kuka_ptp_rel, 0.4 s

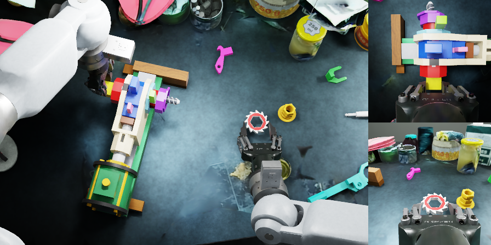R joints -56 41 -40 110 57 11 67, 435 -234 37, 84 -19 -50, -22 -97 0, 59. L joints -28 -72 95 -62 -28 12 66, 577 103 127, -3 -1 -100, -89 45 2, 33. Camera 91 33 1278, 30 -7 -95, -23 -97 0

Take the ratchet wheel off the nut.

R: PTP_REL {A1 -0.44, A2 1.69, A3 -0.67, A4 -3.90, A5 -0.76, A6 1.85, A7 -1.67}
R: GRIP(17.5)
L: GRIP(0.0)
